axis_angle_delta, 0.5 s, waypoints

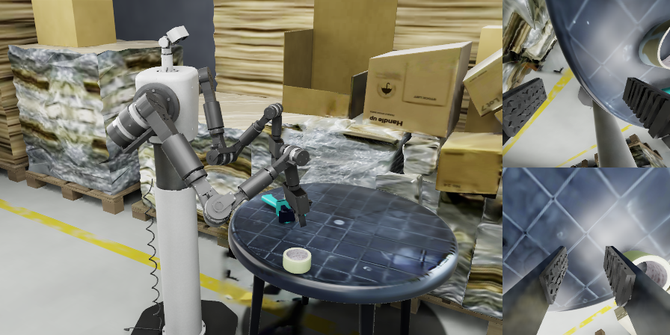R 545 -254 114, 20 9 -98, 40 -92 0, 38. L 424 290 131, 0 0 -100, 29 -96 0, 80. Camera 520 -1774 877, -10 93 -34, 99 10 0

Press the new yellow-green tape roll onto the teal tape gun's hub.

right position: 0.8 -16.2 -1.5; rotation: -0.55 0.81 0.18 2.2; gripper: 3.8
left rotation: 0.77 -0.33 0.55 0.1; gripper: 8.0
